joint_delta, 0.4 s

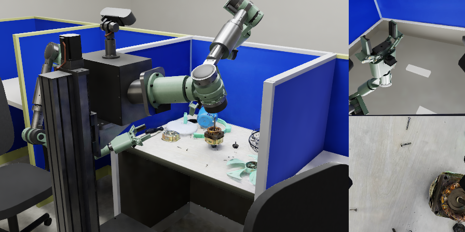R joints 29 82 -41 -79 149 41 -52, 435 -38 220, -2 32 -95, 97 24 7, 75. L joints 112 114 -87 -81 -143 57 -9, 295 146 118, 77 -53 36, 50 85 17, 75. Camera -1035 -1150 871, 72 61 -34, 65 -76 0

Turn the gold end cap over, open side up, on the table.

R377634551736472555529500 L478469531508455481476500
